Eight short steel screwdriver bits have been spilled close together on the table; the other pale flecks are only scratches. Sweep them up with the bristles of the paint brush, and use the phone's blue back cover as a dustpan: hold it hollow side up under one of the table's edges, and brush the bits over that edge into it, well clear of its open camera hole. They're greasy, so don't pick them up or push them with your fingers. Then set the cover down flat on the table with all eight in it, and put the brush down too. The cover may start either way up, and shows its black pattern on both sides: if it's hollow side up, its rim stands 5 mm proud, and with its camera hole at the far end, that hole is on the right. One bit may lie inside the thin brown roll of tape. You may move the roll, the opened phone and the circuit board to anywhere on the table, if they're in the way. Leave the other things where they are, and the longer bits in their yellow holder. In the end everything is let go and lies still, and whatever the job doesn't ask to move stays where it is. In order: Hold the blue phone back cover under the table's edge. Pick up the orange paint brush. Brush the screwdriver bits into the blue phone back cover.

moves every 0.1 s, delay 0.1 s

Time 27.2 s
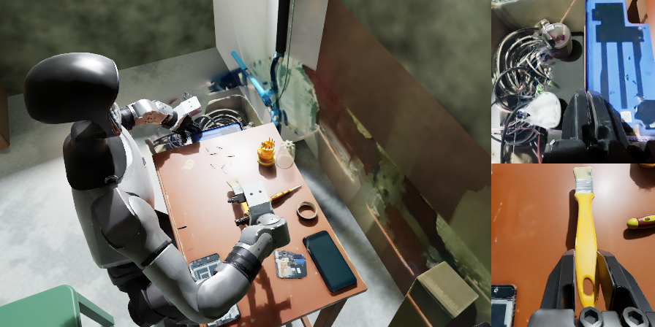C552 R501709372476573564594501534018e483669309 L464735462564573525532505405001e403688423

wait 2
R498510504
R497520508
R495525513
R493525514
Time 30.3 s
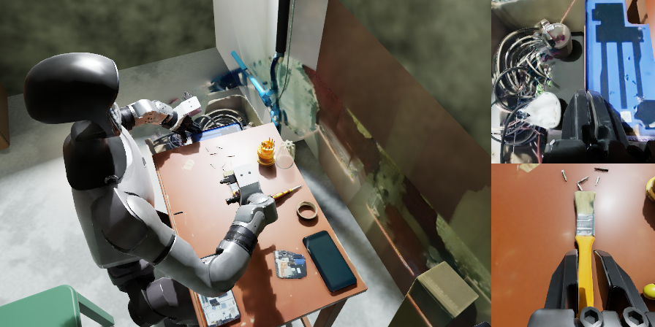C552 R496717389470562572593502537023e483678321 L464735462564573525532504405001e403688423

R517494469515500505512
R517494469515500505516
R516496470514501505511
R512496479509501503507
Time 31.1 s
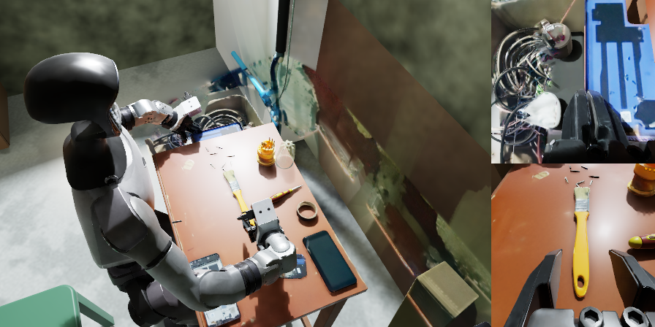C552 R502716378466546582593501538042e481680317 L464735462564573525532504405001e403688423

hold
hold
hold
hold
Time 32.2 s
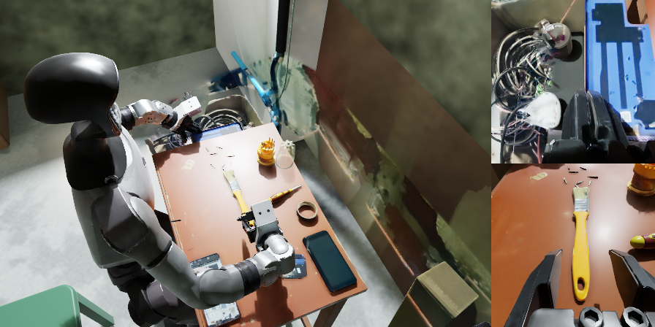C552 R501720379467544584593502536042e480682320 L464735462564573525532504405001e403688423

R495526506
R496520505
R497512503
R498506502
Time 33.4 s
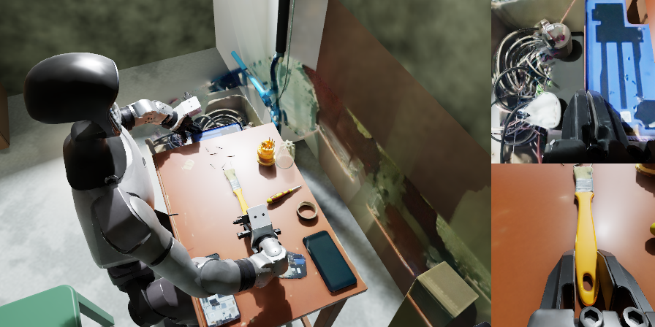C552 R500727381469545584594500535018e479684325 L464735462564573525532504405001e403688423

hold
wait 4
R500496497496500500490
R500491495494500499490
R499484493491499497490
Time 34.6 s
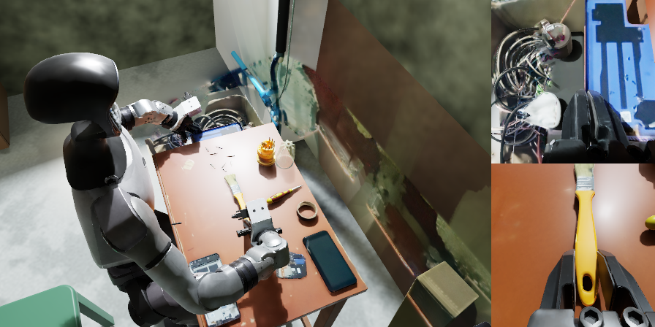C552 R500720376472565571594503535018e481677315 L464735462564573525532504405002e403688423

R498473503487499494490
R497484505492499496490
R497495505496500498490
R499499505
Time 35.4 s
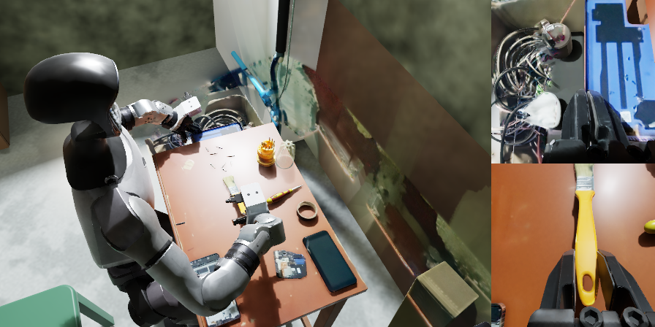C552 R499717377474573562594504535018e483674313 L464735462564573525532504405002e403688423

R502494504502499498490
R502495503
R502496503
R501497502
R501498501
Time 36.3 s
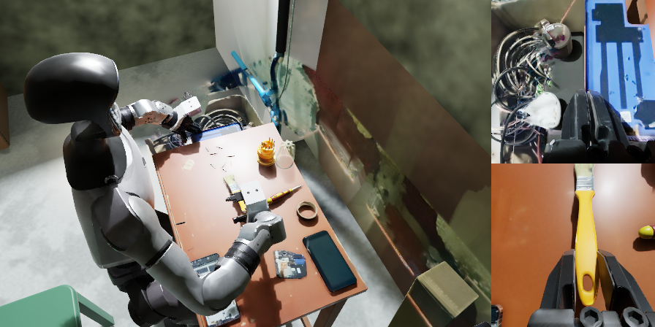C552 R499716378474573563594502535018e484674314 L464735462564573525532504405002e403688423

hold
R497501511500499500490
R494502522
R490503532499498500490
R488504534498498501490
R487504535
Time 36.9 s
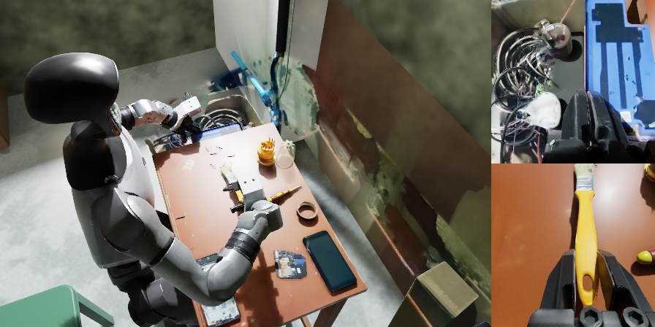C552 R496715390472572564592501538018e485676322 L464735462564573525532504405002e403688423

R486505535
R485505535498502500490
R484504535498503500490
R483504535498504500490
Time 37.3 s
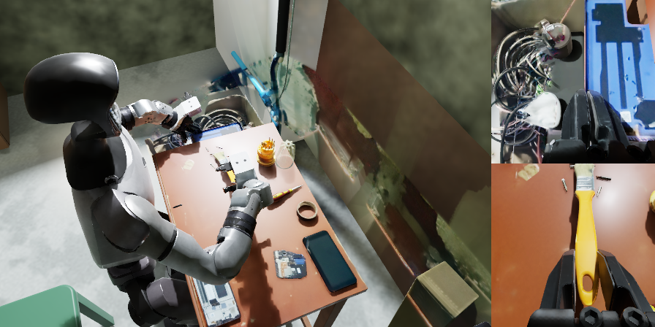C552 R491716402473572564593502538018e486678332 L464735462564573525532504405002e403688423

R484504535498504500490
R485504532498504499490
R488504530498503499490e490505531
R492492519
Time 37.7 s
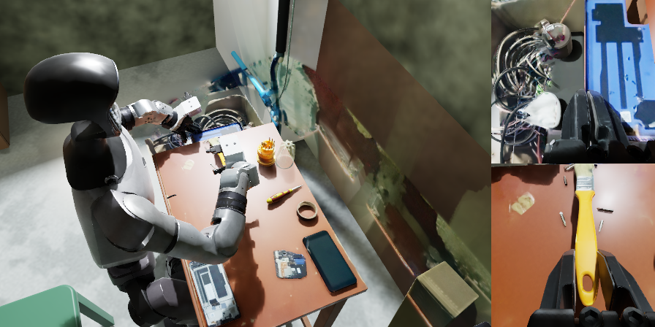C552 R485716415475572565594502534018e485679342 L464735462564573525532504405002e403688423

R497480510
R502476485
R501479467
R501489445500500501490
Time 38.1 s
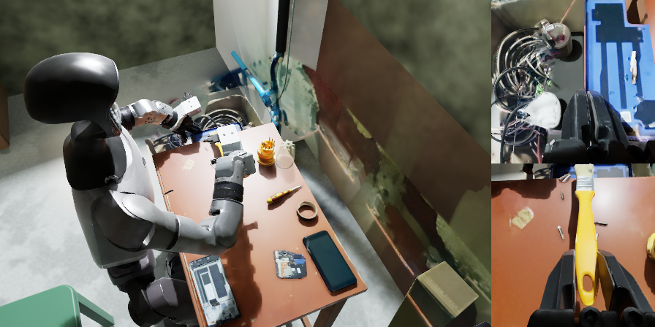C552 R488710411479574564595500531018e485679339 L464735462564573525532504405002e403688423

R497494436
R497497432501500501490
R496495435
R497494447503498500490
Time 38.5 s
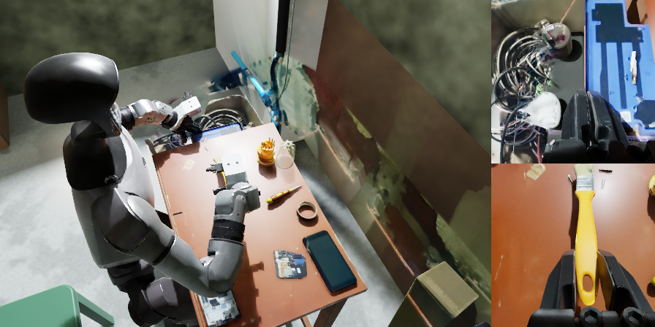C552 R489711386480575563596503527018e482678319 L464735462564573525532504405002e403688423

R497494458504498500490
R497494480504498500490e486497480
R498495494503498500490
R498497502
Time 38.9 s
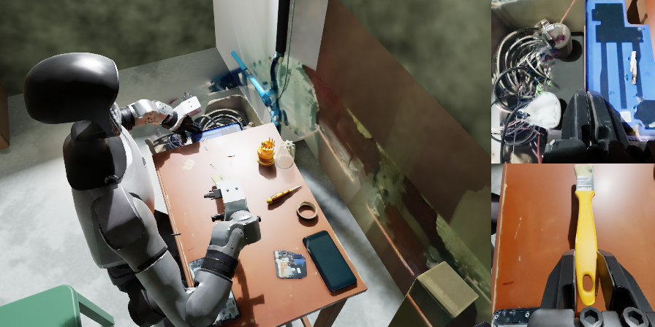C552 R489709376479573565596502529018e477675307 L464735462564573525532504405002e403688423

hold
R498501500
R498502499
R498501499
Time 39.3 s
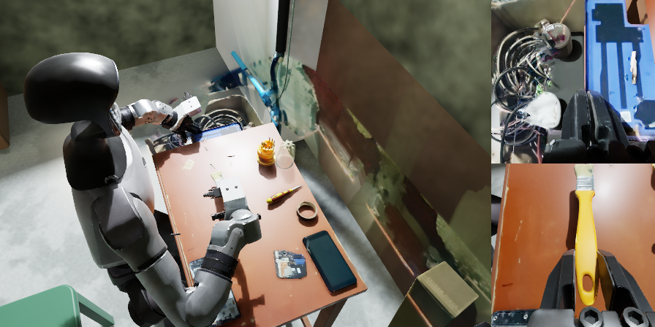C552 R489709376479573565596501529018e477676307 L464735462564573525532504405002e403688423

R498501500
hold
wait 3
R500509505 L495500498
R501518510500498500490 L491500497
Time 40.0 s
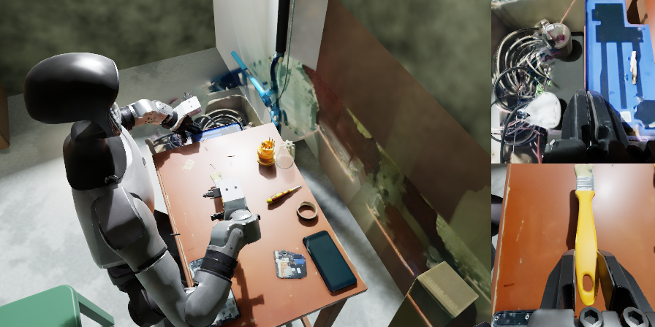C552 R488710376477572565595503530018e477677309 L463735462563574525532505405002e402688422

R501522515 L489499496
R500520517 L490497497
R497512526499498499490 L494497498
R495506534499497499490 L498497499
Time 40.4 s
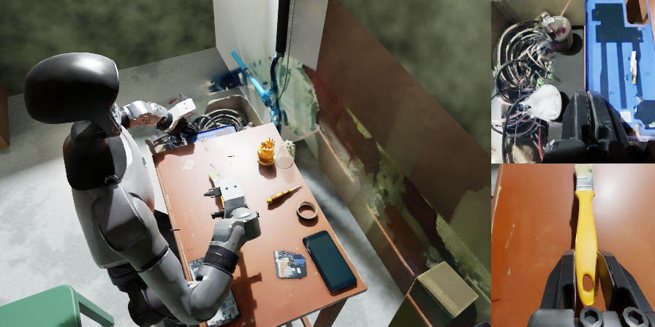C552 R487716383476572565595502532018e478680314 L460735461563574525532505405002e400688421

R491504538 L501497500
R488505538
R487504539
R488504539 L499500500
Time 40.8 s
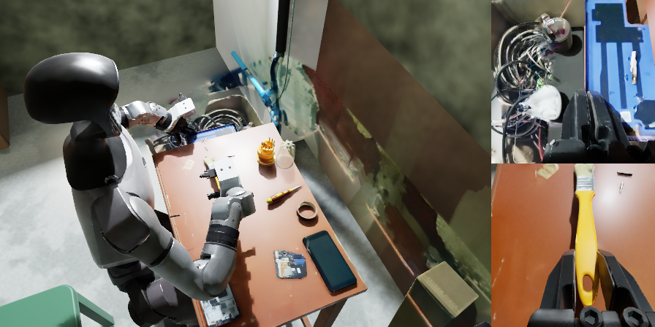C552 R483715398475572565594502535018e480683327 L461735461564573525532505405002e400688421

R489504538
R490504538 L499500500
R492501533
R493498528
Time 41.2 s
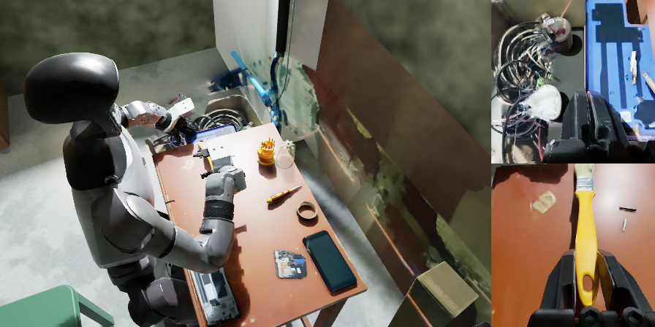C552 R478715413475572564594502534018e481683339 L460735461563573525532505405002e399688421

R504484506
R514471488499499499490
R534475466500496500490
R541485458501493501490
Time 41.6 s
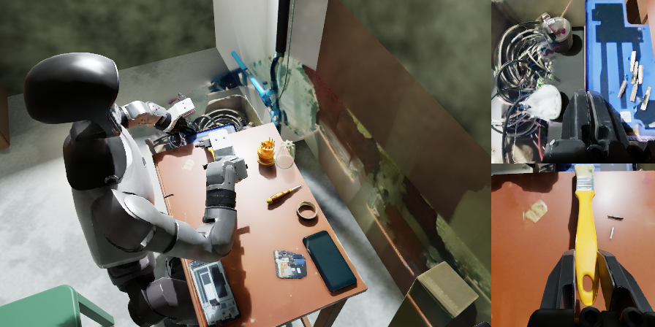C552 R487710406476575562594501535018e484680338 L460735461563573525532505405002e399688421

R546495455502492501490e511486462
R544496459503492501490e506488472
R543497462503493500490
R545498461502494499490
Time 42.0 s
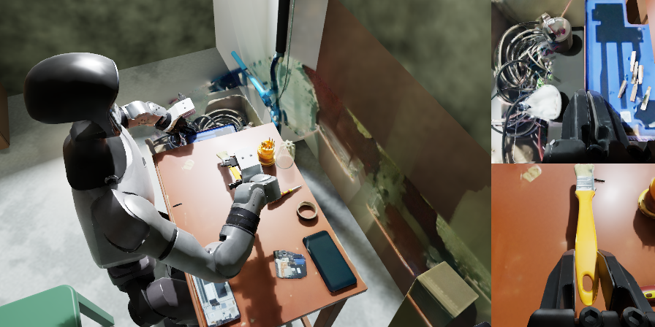C552 R501710391469574560591503542018e488675328 L460735461563573525532505405002e399688421

R539498466502494499490
R537497470502495499490
R524497482501497499490
R513497491
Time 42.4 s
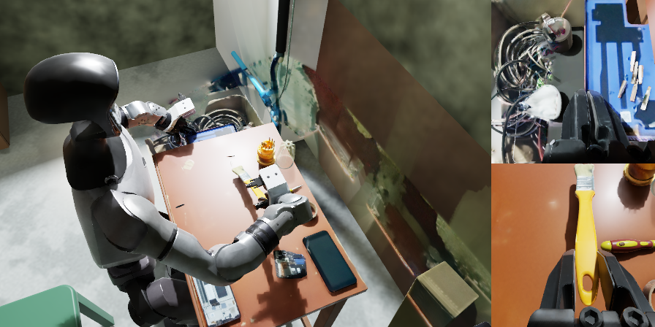C552 R512711381466573559588503547018e490672327 L460735461564573525532505405002e399688421

R504496498
R503495501
R503495501
R503495501
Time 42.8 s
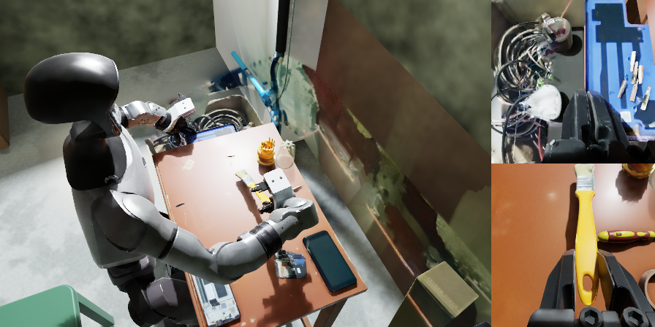C552 R512710381466573559588503547018e490671327 L460735461564573525532505405002e399688421

R502496501
R501498501
hold
hold
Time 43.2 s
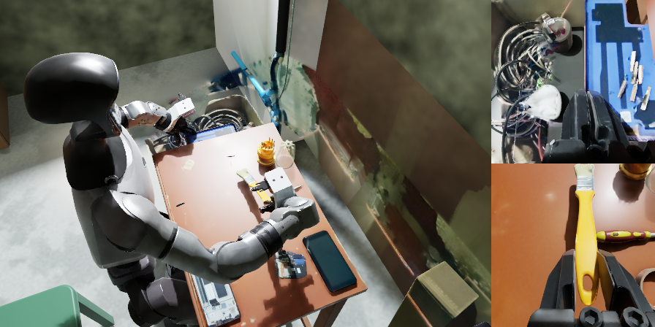C552 R512710381467573559588502547018e490672327 L460735461564573525532505405002e400688421

hold
R496507503 L506500502
R492515506501502500490 L511500504
R488521509 L515501506
R485523511499502500490 L513503505
R483515519498503500490 L513504506
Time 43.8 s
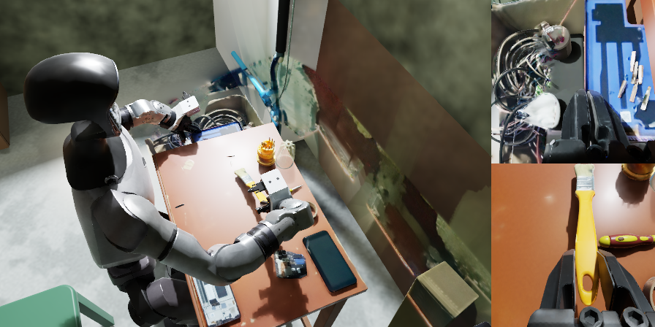C552 R509714384468572561589501545018e488674327 L465734462565572525532504405002e403689423

R480509525498503500490 L513504506
R479505532499503500490 L508503504
R479505535499503500490 L502503502
R480505537498503500490 L499502501
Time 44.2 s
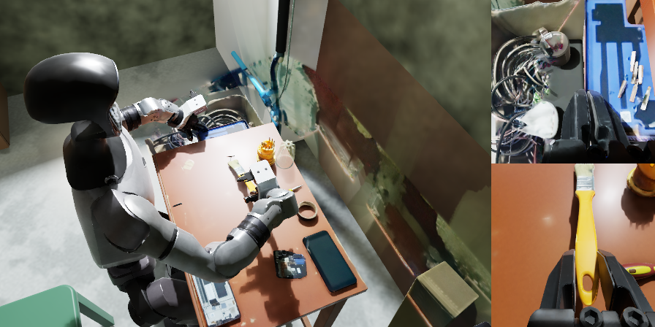C552 R502716395470572563591502542018e487677332 L469734463565572524532503405002e407689424

R482504537 L500501502
R482504537
R483505535
R482505534
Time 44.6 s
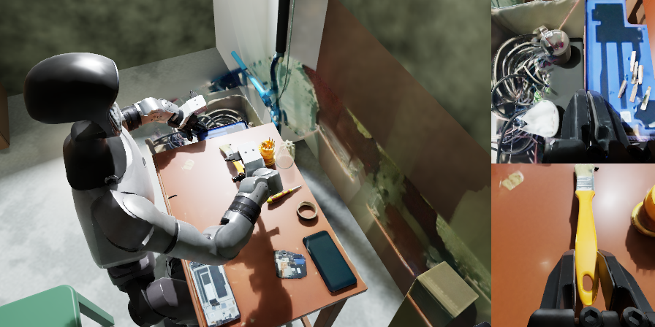C552 R495715411471572563591502541018e486678343 L469735464564573525532504405002e407689425

R483505532498502500490
R487499524
R492492517
R499483496
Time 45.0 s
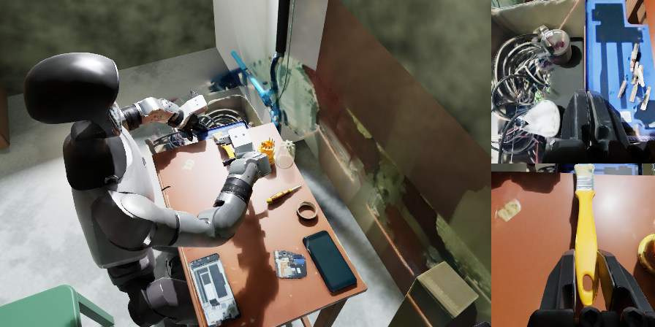C552 R492714419472573563592502539018e485677348 L469735464564573525532504405002e407689425

R502477479
R504483454500498500490
R501493439500496501490
R503499429501496500490
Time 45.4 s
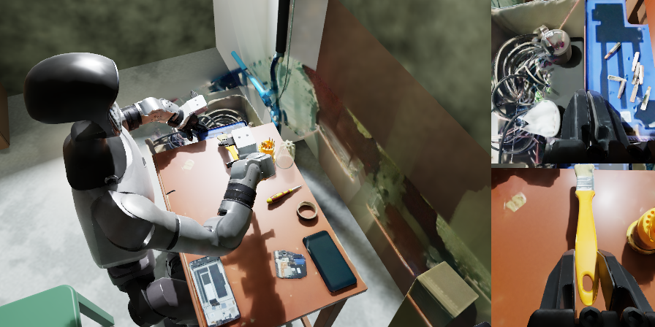C552 R496710404473574561593502538018e487676337 L469735464564573525532504405002e407689425

R502498431502495500490
R501496444503495500490e485502452
R501496456503496500490e485500464
R501496478503497499490
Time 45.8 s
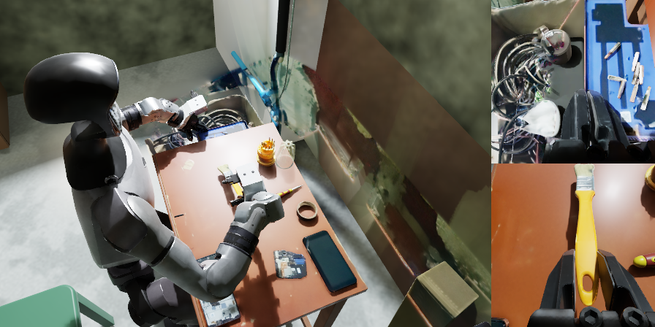C552 R496710382469573561591504542018e484677319 L469735464564573525532504405002e407689425

R503498489
hold
R498502499
R499503499
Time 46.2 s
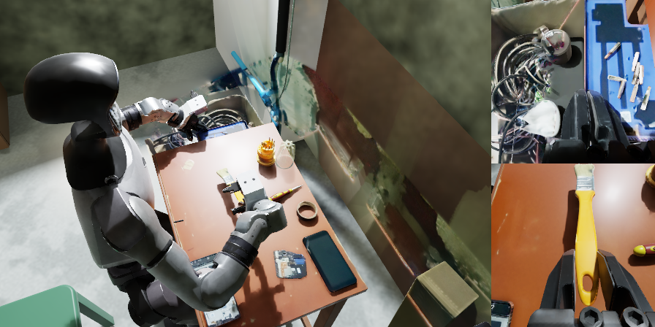C552 R497709380470573562590501543018e483677316 L469735464564573525532504405002e407689425

R499503499
R499502499
hold
hold
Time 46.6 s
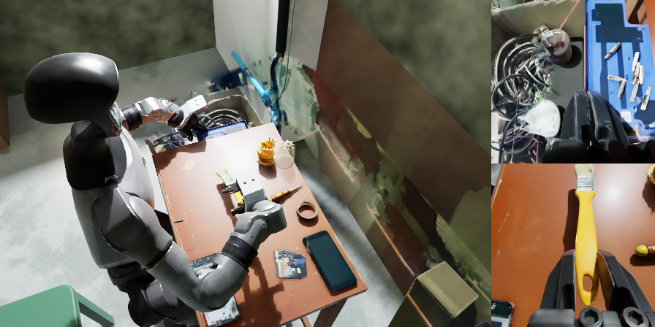C552 R497709379469572562590502543018e482677316 L469735464564573525532504405002e407689425

hold
hold
R500503500502500501490 L496501509
R500506500505500502490 L493501518
R500509499508500503490 L490498524
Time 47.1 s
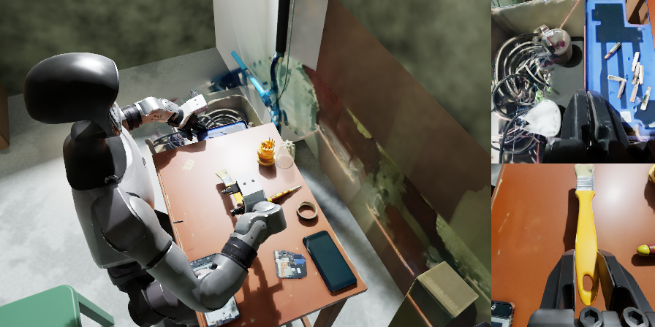C552 R496710379469571563590502543018e481678316 L468735466563573525532504405002e407688426

R501510499510500504490 L490495526
R501510500511500504490 L493481517
R501510500511500505490 L496468509
R500510500511500505490 L500460497
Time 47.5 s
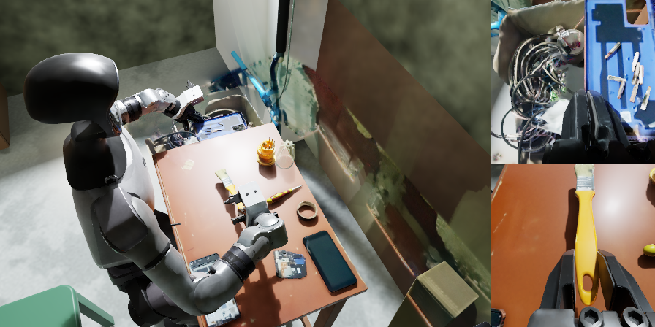C552 R497715379465561571590502543018e478681316 L465729473563574526532506405002e407685429

R500510499511500505490 L503459491
R500510499511500504490 L503474475
R500509499511500504490 L502486463
R499511499509500504490 L503495454
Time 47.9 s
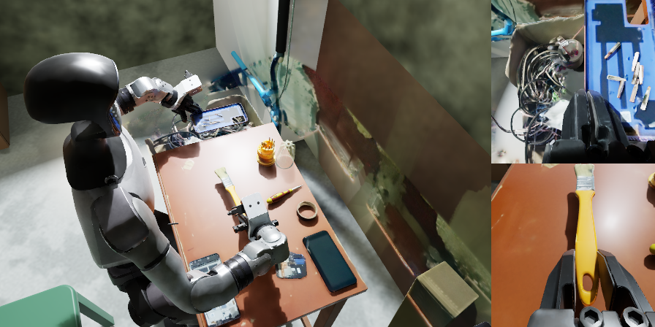C552 R497718379463551577590501543018e477684318 L465721466563574525532505405002e404684428

R499512499507500503490 L503496453
R500515499504500502490 L503498453
R500517500 L503499451
R500516499 L502508459
